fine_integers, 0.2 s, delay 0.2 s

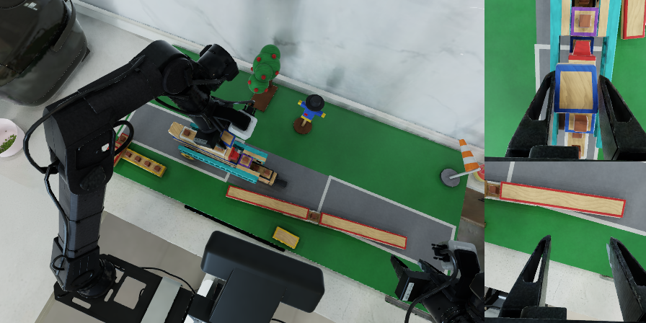R 251 -305 203, 51 11 -85, 21 -98 0, 49. L 376 131 183, 1 -37 -93, -100 3 -2, 31. Camera 179 19 740, 27 10 -96, 35 -94 0
25116,-30452,20270,-29519,-3095,-8383,4879,37557,13115,18290,19796,-20522,4051,3116

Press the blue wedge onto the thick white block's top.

25118,-30463,20263,-29523,-3094,-8384,4912,36962,13300,17085,19622,-20536,3948,0
